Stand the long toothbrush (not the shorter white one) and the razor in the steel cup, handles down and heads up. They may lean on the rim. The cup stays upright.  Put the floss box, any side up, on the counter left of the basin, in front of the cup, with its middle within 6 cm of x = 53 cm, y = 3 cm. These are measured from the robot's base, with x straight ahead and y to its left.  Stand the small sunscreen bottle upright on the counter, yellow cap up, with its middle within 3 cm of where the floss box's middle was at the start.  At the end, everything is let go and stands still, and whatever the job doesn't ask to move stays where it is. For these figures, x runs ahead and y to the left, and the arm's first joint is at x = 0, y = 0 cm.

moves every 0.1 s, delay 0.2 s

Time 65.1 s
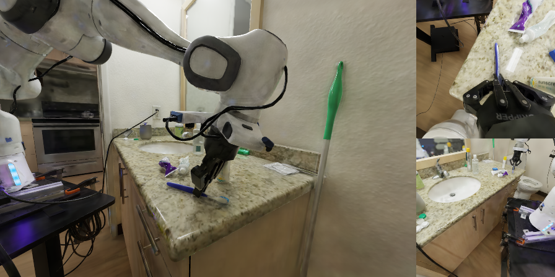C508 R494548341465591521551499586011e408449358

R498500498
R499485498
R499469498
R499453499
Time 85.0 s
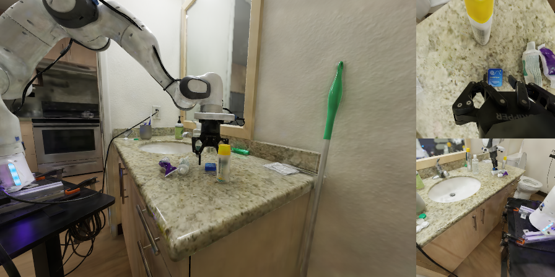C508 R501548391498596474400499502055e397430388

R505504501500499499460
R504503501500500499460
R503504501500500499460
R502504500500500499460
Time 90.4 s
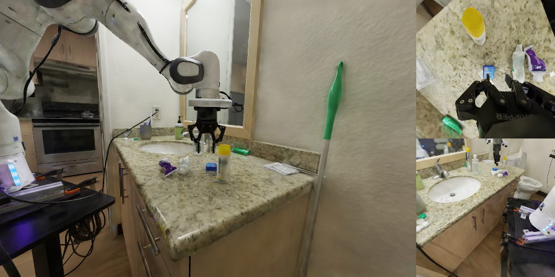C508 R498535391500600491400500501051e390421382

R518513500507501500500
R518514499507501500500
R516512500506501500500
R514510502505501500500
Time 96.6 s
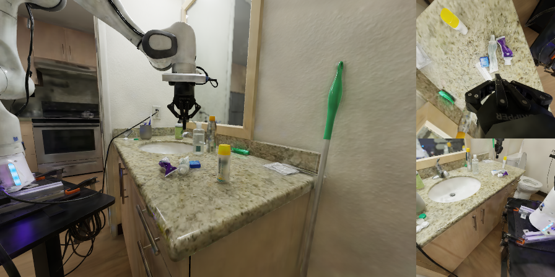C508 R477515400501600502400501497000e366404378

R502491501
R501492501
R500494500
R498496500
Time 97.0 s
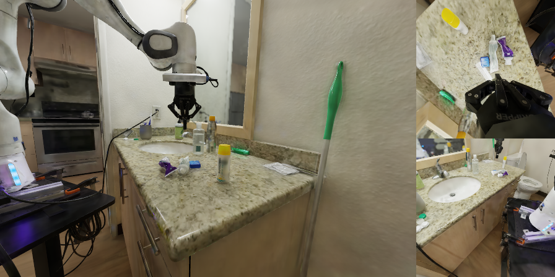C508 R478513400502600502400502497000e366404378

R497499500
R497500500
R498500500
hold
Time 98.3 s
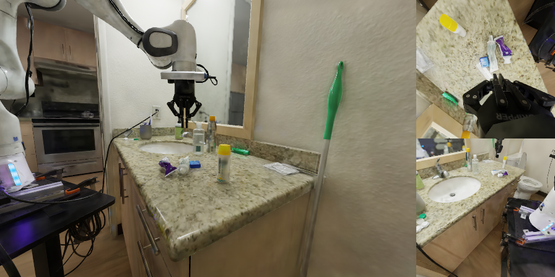C508 R477513400500600502400500509007e367404378

R515520497498527501510
R516520497497527501515
R516520497497527501507
R516520497497527501514
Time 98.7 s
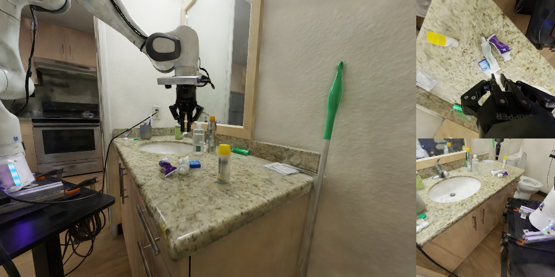C508 R479518400498600501408498540027e371407379

R516520497497527501508
R516519497497528501513
R515519497497528501507
R514519497498528501513
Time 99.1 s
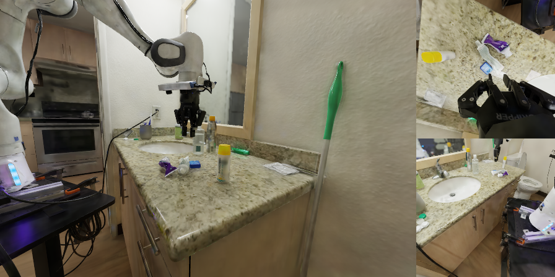C508 R481522399497600499421498562040e375409380

R514520497498527501507
R513520498498528501513
R514520498498528501507
R513520499498528501515
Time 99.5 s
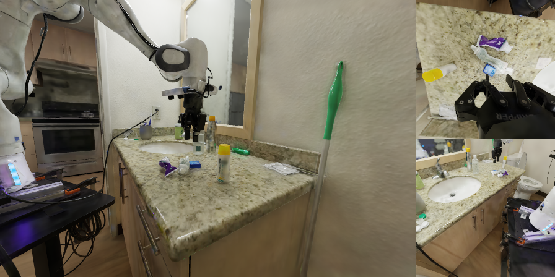C508 R484526398495600498442499581053e379412382

R513520499498527501510
R511516499499519501507
R509515499499514501505
R507514499499509501505
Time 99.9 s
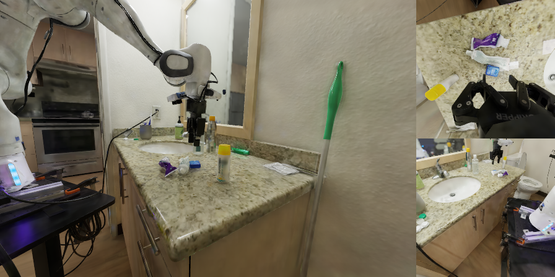C508 R486530398494600498466500594068e382414383

R506514499499508501505
R505514500500507501500
R505515500500507501500
R506514499499506500500
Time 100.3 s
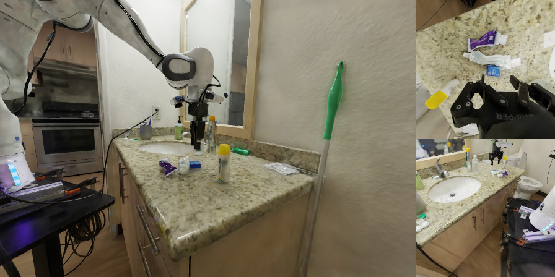C508 R487533398493600499474500597073e384416384

R506512499499504500500
R505509499
R505507499
R505506499
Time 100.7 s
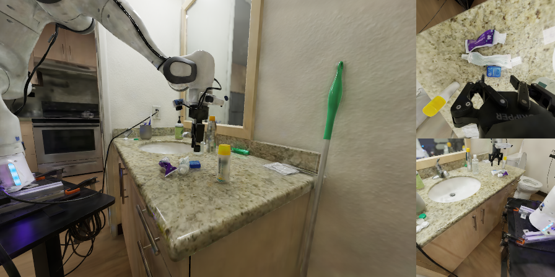C508 R487535398492600499478500598073e385417385

R505506499
R504506499
R504506499
R503504500
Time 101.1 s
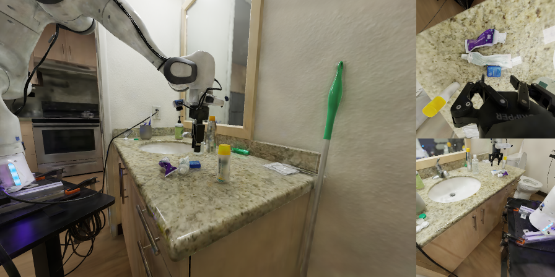C508 R488536398492600499479500598073e386418385

R503503500
R502501500
hold
hold
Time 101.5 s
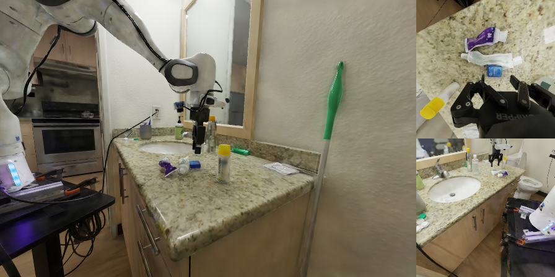C508 R489537398492600498479500598073e387418386

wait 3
R499509500
R498517499
R498519499
R496522499
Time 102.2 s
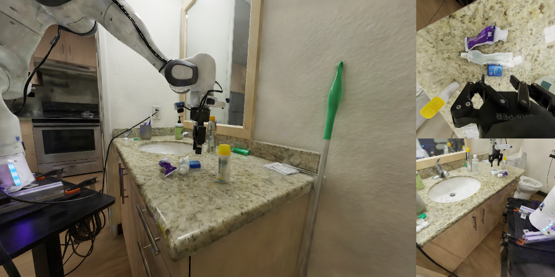C508 R489538398493600498479500598073e387419386

R496520499
R495518499
R495515499
R495510500
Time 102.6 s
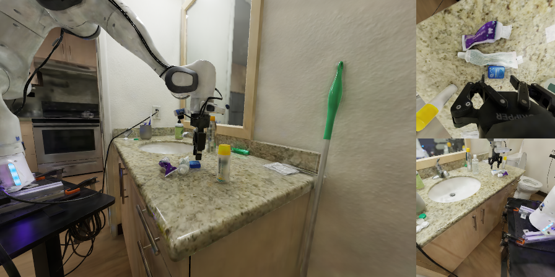C508 R489544397493600498480501598073e389421386

R495509500
R495509500
R495508500
R495508500
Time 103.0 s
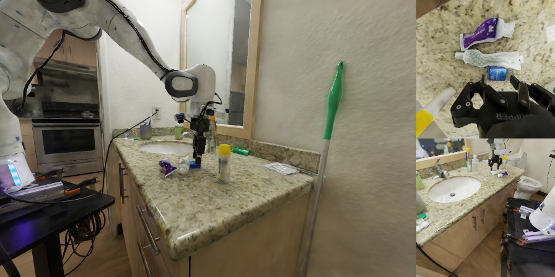C508 R489546397493600498480501598073e390422387

R495507500
R495506500
R495505501
R495504501
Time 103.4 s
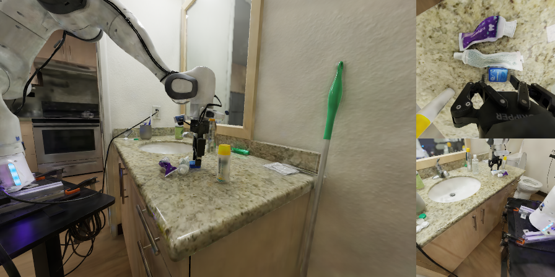C508 R489548397493600498480501598073e391423387

R495503501
R495503501501499500460
R495503501501499500460
R495502501501499500460
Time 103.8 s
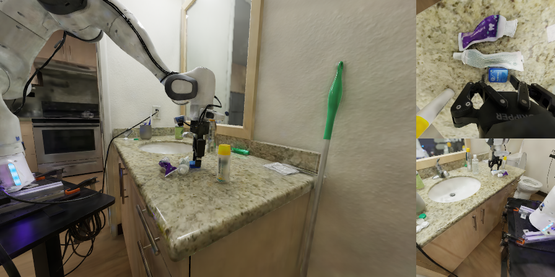C508 R489549397493600498480501598070e391423387

R496500501501498500460
R497499501501498500460
R497499501501499501460
R497499500501500501460
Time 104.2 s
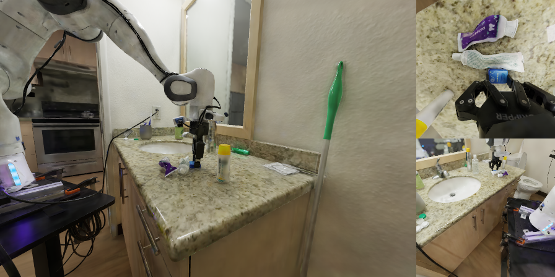C508 R489549397493600498479501598051e391423387

R497499500
R498499499
R498499499
hold
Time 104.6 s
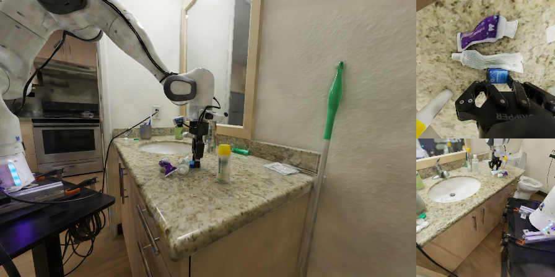C508 R488549397493600499479500598051e391423387

hold
hold
hold
hold
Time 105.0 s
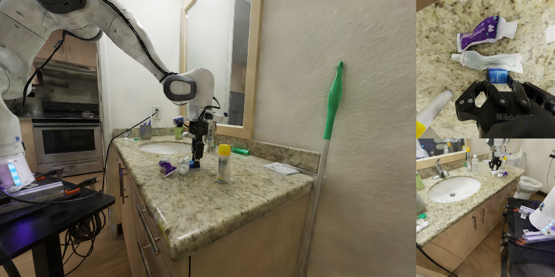C508 R488549397493600499479500598051e390422386

R501496500
R502493500
R502493500
R503493500
R503494500
R503495500
R503496500
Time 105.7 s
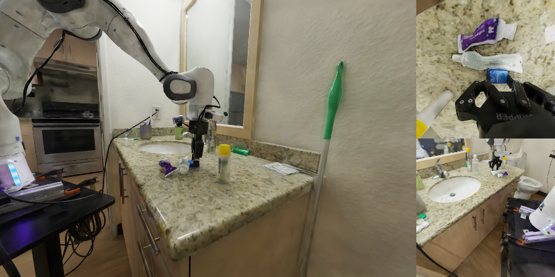C508 R488548397492600499479499598051e390422386

R503497500
R503498500
R503499500
R503500500
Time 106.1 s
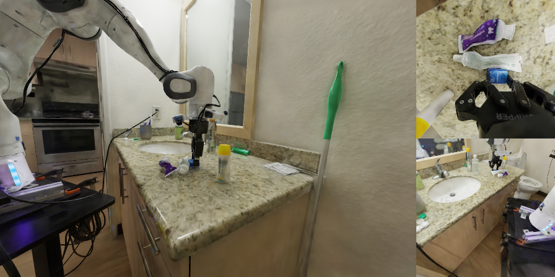C508 R488548397492600499479499598051e390422386

R502500500
R502501500
R501502499
R501502499
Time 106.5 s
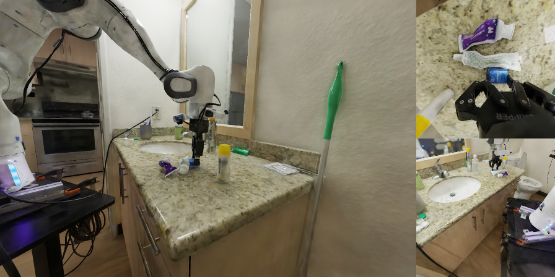C508 R488547397492600499479499598051e390422386

R501502499
R501502499
R501502499
R501502499
R501502499
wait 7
R502488501
R504476501
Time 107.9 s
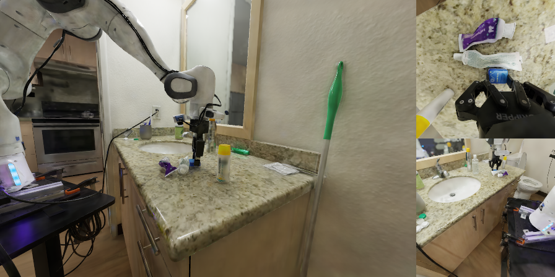C508 R489547397492600499479499598051e390422386

R498463507499498500490
R490454512499496500490
R477449520499493500490
R467448525500492500490
R460449527500491500490
